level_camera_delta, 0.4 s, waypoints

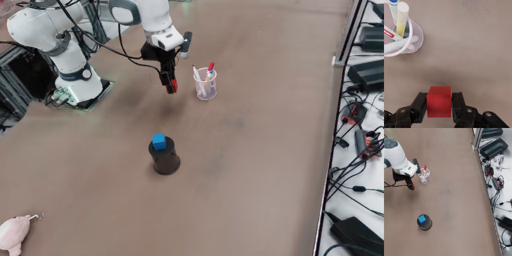R -149 618 763, 1 100 -2, -10 -2 -99, 35. Camera 738, -9 74 66, 99 12 0

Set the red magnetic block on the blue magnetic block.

R483454337502485501465
